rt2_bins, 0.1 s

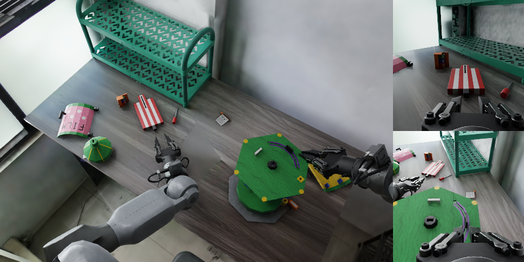R 570 22 267, 21 74 -64, 96 -26 1, 12. L 490 489 42, 56 77 -31, 81 -59 -1, 31. Camera 62 53 1073, 43 28 -86, 54 -84 0

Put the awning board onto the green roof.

0 128 128 128 128 128 128 221 127 129 126 127 128 130 163
